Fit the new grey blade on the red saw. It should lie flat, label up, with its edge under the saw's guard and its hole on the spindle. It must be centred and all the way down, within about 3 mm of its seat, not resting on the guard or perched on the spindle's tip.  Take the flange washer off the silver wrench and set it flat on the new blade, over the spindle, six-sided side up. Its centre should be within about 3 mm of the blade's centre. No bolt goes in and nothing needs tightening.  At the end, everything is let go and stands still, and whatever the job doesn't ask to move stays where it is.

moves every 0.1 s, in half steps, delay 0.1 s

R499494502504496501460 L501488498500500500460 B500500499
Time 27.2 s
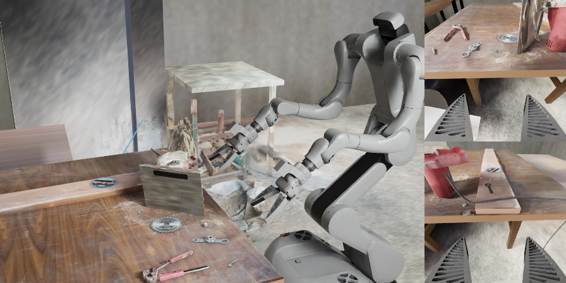C520 R499715765427564476468498595119e643659804 L541717658426563476469499595119e682659695 E500530

R499486504507492505460 L503478499500500500460
R494470511516484510460 L508448496500500500475
R494458517523476512460 L511426493
R490446528533470516460 L515396488
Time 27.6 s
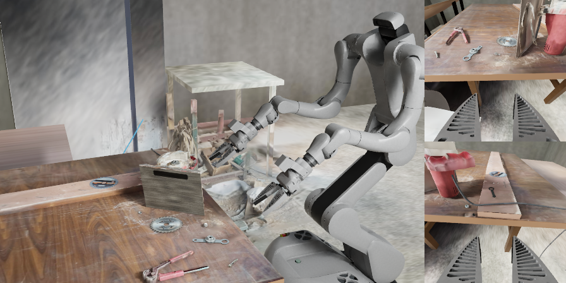C520 R498709765426561473458488590043e641659811 L543708658426563476469499595075e682659694 E500530

R487438536538464520481 L518378485497502501500
R483434541539462520500 L522372485
R480432544541462523500 L526380482494502511500
R484454528524478515500 L515428488497500508500
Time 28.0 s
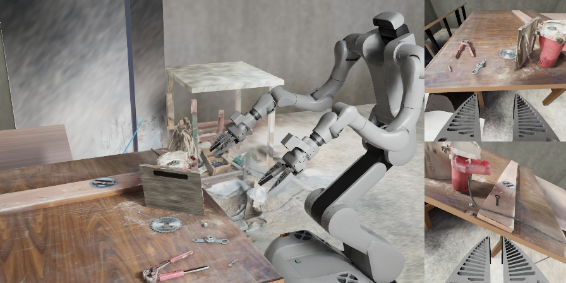C520 R496698772425559469440460569024e636658829 L547683654424560475470501595075e680658690 E500530

R489480513508492507500 L510482497503500492500
R492470512517482510500 L516468497504500489500e516432347
R486448527532466518500 L525432490502500488500e521408310
R477436541539460522500 L540414472500500487500e518400311
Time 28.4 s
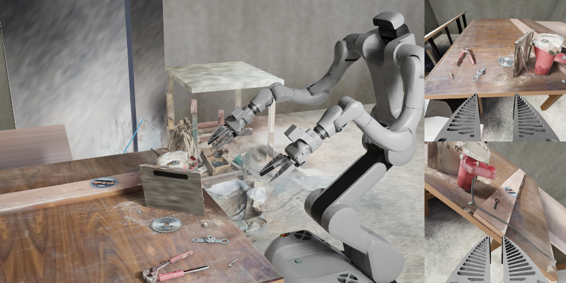C520 R495691776425558467435447554024e632652842 L546680656422558477471499596075e682655684 E500530

R474436544541460523500 L551400463498498489500e517398326
R475442546541460523500 L556408463498498489500e517406351
R474446550541460523500 L553416464497498490500e517414374
R476448551541460523500 L546434466496498492500e519424399
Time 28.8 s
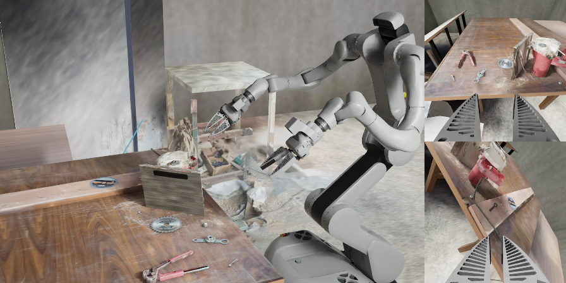C520 R490680784427556461435426516024e627640859 L549671655424561478471499596075e684648669 E500530

R475450553539460522500 L534454470496498494500e517436421
R479456548534466518500 L518478474497498497500e514452448
R478458543530470517500 L503492484
R482464532524476515500 L500498494
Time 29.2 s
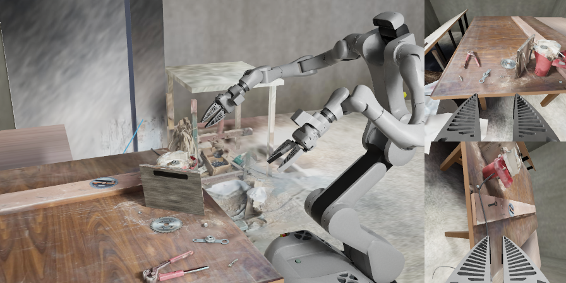C520 R486672793430556456445418482024e623628868 L553666651425562476470501595075e687638657 E500530

R486472527519482511500 Le508472473
R492484516513488507500 Le512462466
R493488513507492505500e496508492 L501496492
R498496506e499514491
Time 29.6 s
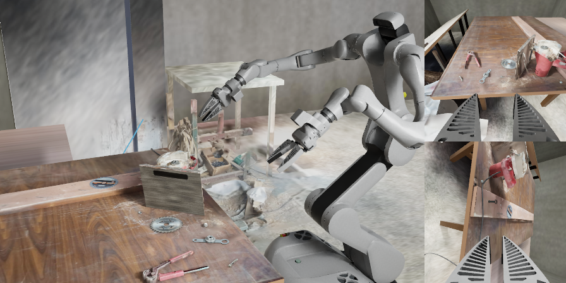C520 R484667797430556455453417469024e621624870 L553666651425562476470501595075e689634654 E500530

R503506499 Le501490492
R503506499 Le501490492
R502506501
R502504501
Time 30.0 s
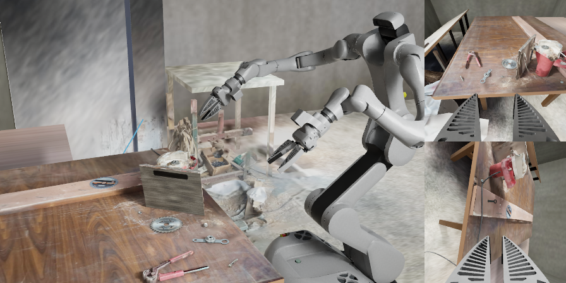C520 R484667797431556455453417469024e621625869 L553666651425562476470501595075e689633652 E500530

R502504501
R503504499 L499500504
R503504499
R502504501
R502504501
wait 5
B505497502
B509495505
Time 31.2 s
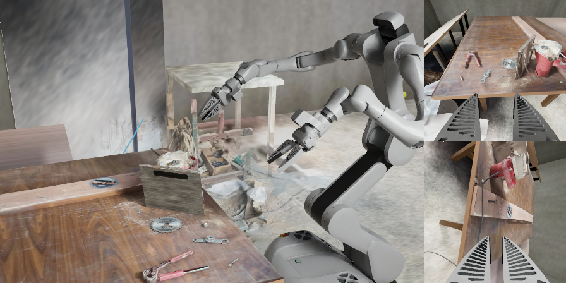C520 R484667797431556454453417469024e620625869 L553666651425562476470501595075e689633653 E500530

B513493507
B517491508
B518490509
B519489509
B519489509
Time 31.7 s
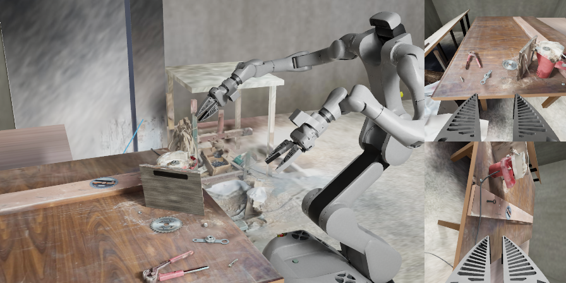C520 R479667794432556453454417468024e615625870 L551666650426562475469501595075e687633654 E500530

B519489509
B520489510
B520489510
B520489510
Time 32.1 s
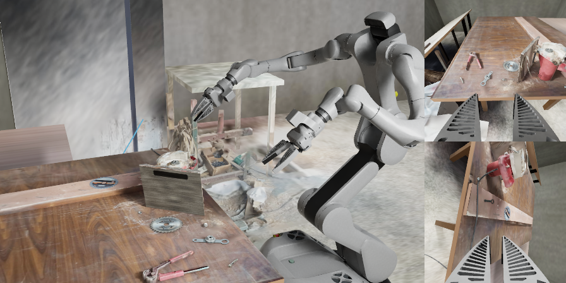C520 R473667792433556452454417467024e608625870 L548666649426562474467501594075e684633655 E500530

B520489510
B519489509
B519489509
B519489509
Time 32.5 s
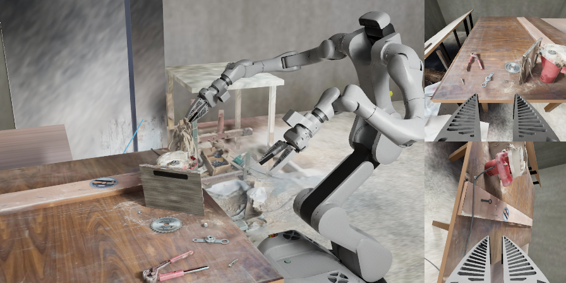C520 R468667789434556451455417466024e600625870 L545666648427562472465501594075e681633657 E500530

B519489509
B519489510
B519489510
B519489510
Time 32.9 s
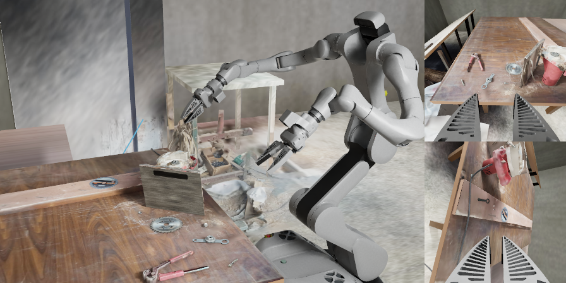C520 R462667787435556449455417465024e594625869 L542666647427562471463501593075e678633658 E500530

B519489509
B520489509
B520489509
B520489510
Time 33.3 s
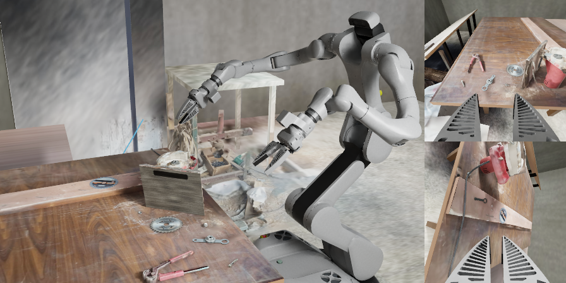C520 R457667784436556448456417465024e586625869 L540666646428562469461501592075e675633659 E500530

B519489510
B519489510
B519489509
B519489509
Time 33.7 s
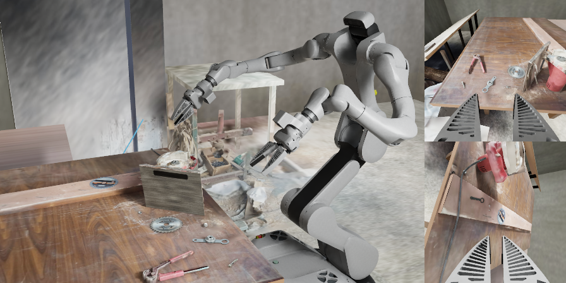C520 R451667781437556447457417464024e579625869 L537666644428562468460501591075e672633661 E500530

B519489509
B519489509
B519489510
B519489510
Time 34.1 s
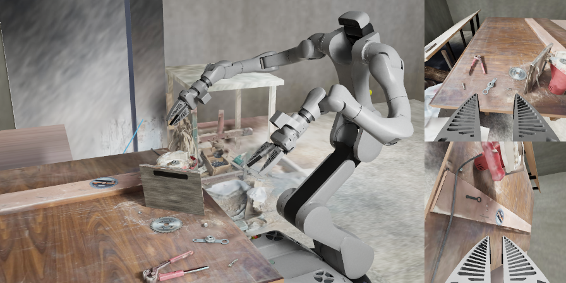C520 R446667778438556446458417463024e572625868 L534666643429562467458501591075e669633662 E500530

B519489510
B519489509
B519489509
B520489509
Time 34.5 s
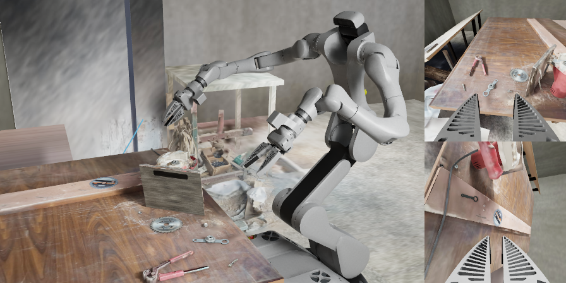C520 R441667775439556445458417462024e565625867 L531666641430562465456501590075e666633663 E500530

B520489510
B520489510
B519489510
B519489509
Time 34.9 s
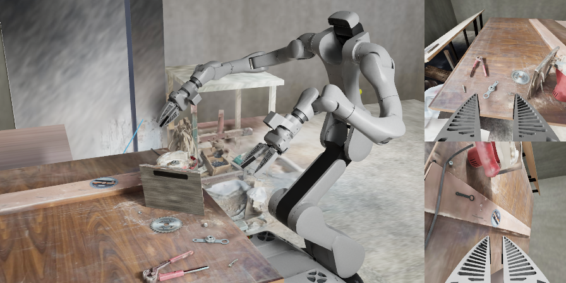C520 R436667771440556443459417461024e558625866 L529666640430562464454501589075e663633664 E500530

B519489509
B519489509
B519489509
B519489510
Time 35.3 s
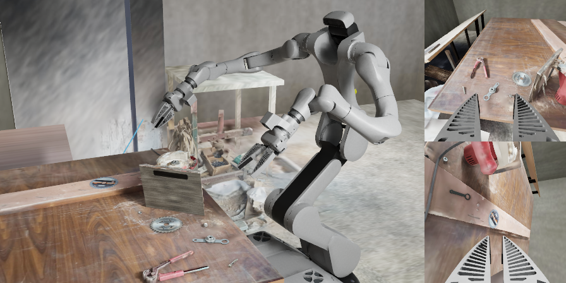C520 R431667768441556442460417461024e551625865 L526666638431562463453501588075e660633665 E500530

B519489510
B519489510
B519489510
B519489509
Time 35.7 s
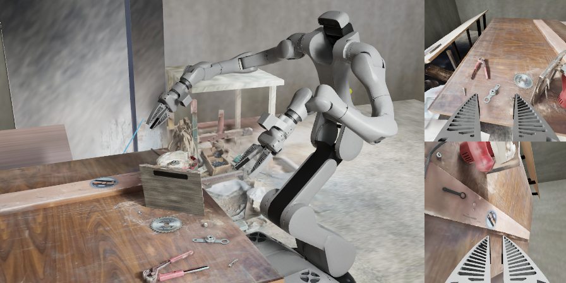C520 R426667765442556441461417460024e544625864 L524666637432562461451501587075e657633666 E500530

B519489509
B519489509
B519489509
B519489510
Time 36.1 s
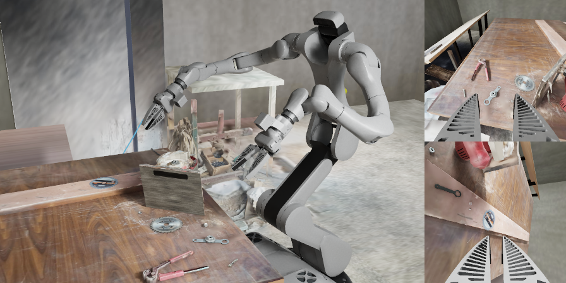C520 R421667761443556440461417459024e538625863 L521666635433562460449501586075e653633667 E500530

B519488510
B519488510
B519488510
B519489509
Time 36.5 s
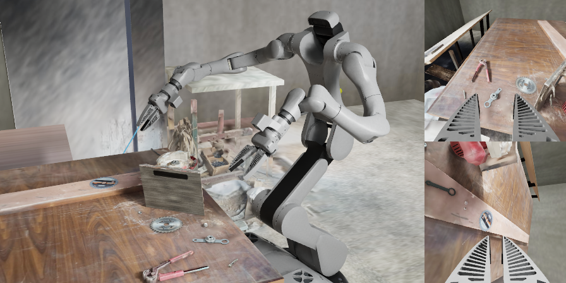C520 R416667757444556439462417458024e531625862 L519666634433562459448501585075e650633668 E500530

B519489509
B519489509
B519489509
B519489510
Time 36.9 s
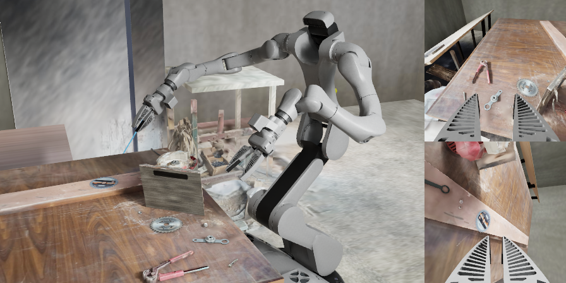C520 R411667754445556438463417458024e524625860 L516666632434562457446501584075e647633669 E500530

B519489510
B519489510
B519488509
B519488509
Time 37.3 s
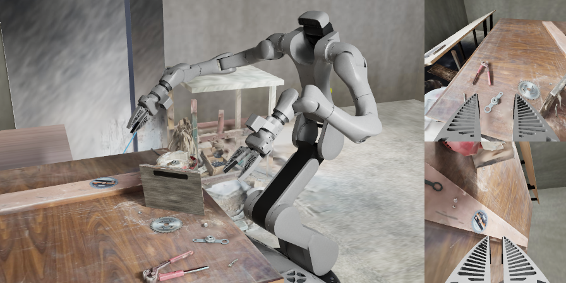C520 R406667750447556437464417457024e517625859 L514666630435562456444501583075e644633670 E500530

B519488509
B519489509
B519489510
B519489510
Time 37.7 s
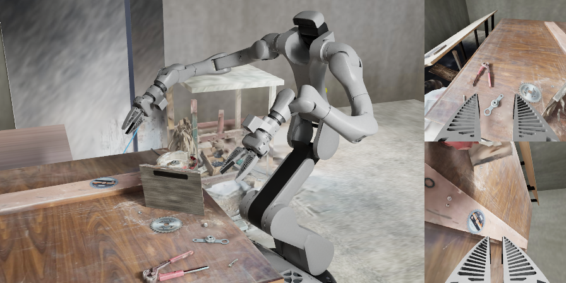C520 R401667746448556436465417456024e510625857 L511666628436562455443501582075e641633670 E500530

B519489510
B519489509
B519488509
B519488509
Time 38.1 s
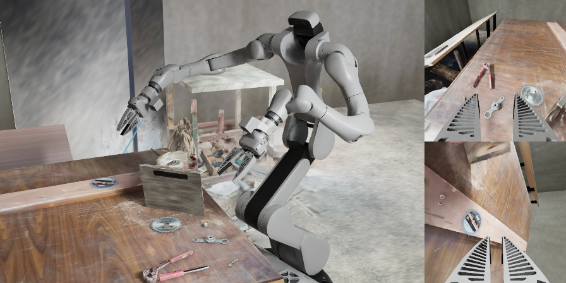C520 R397667742449556435465417456024e503625855 L509666626437562454441501581075e637633671 E500530

B519488510
B519489510
B519489509
B519489509
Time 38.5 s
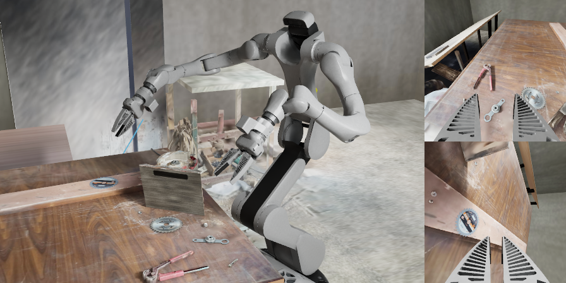C520 R392667738450556434466417455024e496625853 L506666625438562452440501580075e634633672 E500530

B519489509
B519488510
B519488510
B519488510
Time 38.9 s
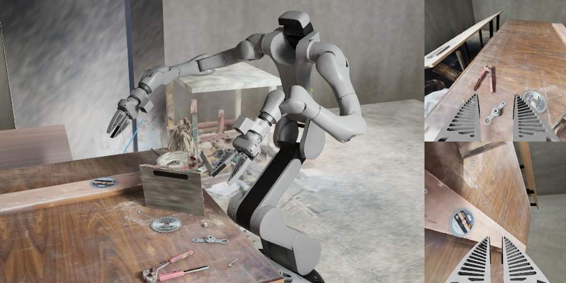C520 R387667734452556433467417454024e490625851 L504666623439562451438501579075e631633672 E500530

B519489510
B519489509
B519489509
B519489509
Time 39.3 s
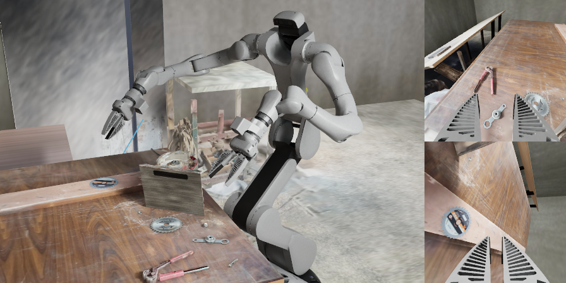C520 R383667730453556432468417454024e483625848 L502666621440562450437501577075e628633673 E500530

B514491507
B510493504
B506495502
hold
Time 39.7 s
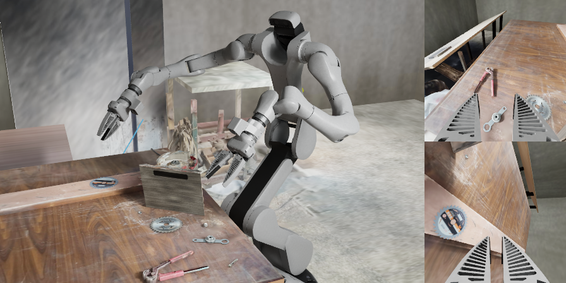C520 R380667727454556431469417453024e479625847 L500666619440562449436501577075e625633673 E500530

hold
hold
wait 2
R500512497 L499512499
R500526494 L499526499
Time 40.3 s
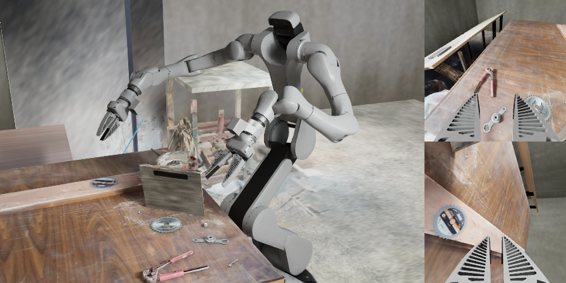C520 R380668727454557432468418453024e478626846 L499666619440562449436501577075e625633673 E500530

R502556486 L501562499500498497500
R500576479 L501590499500496497500e516506512
R502594474 L500612500e518514519
R499602472500498500500 L503620494500496500500
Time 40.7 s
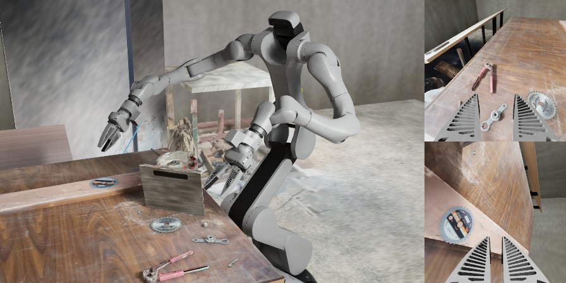C520 R380685725454557432469418452024e480632842 L498682619441562448435502576075e627635675 E500530

R499598472 L501620499503494500500
R496584472 L501610499
R497568476 L500586497
R499554477 L501570496
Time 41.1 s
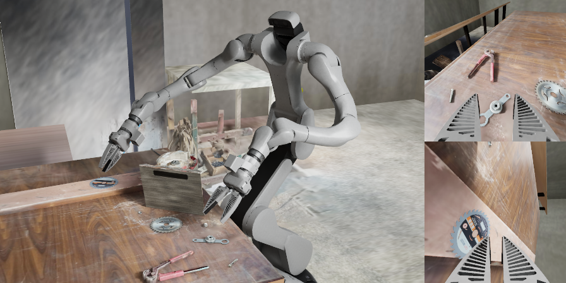C520 R380705721455558432469418451024e482638834 L498704619442562447434501575075e627639679 E500530

R498532482 L500544497
R498518487 L501528499500498500500e494514513
R497506492 L499514499e493512510
R500500494 L500508500
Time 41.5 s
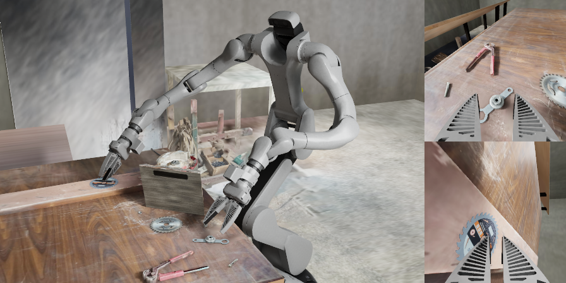C520 R380711719455558432468418452024e483641830 L498710618442562447433501574075e626641680 E500530

R500496494
R500496494
R500496494
R500496494
R498496496
R500496497
hold
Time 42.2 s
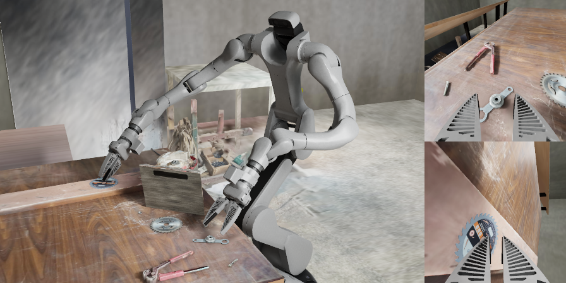C520 R380710719454557432469418452024e483641829 L498710618443562447433501574075e626641681 E500530

hold
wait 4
R494508500 L496506496500502500460
R492514500 L488510492500504500460
R496516499 L482510487500506500471
